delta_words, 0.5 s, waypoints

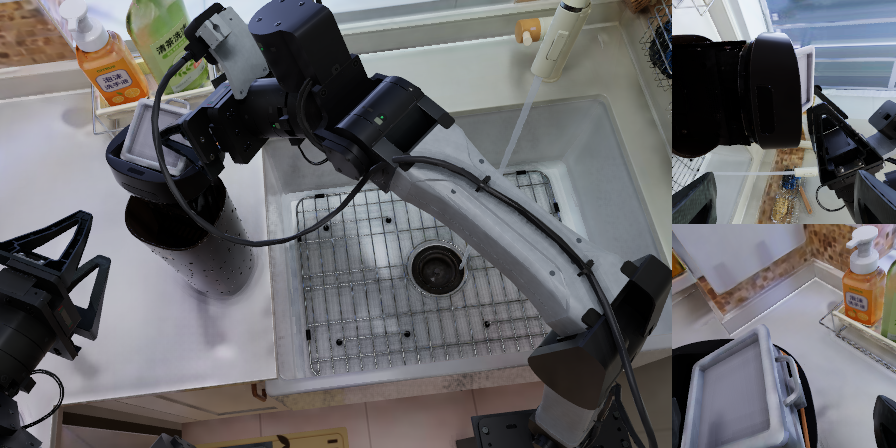R -178 494 346, -87 41 29, 42 28 86, 97. L -264 481 186, 31 30 90, 15 -95 26, 69. Camera 858, -5 92 39, 100 6 0

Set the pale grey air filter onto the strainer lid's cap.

R right 47 up 44 near 32 tipaway 2 ccw 2 tipleft 3 open 1 L away 1 tipaway 0 open 1
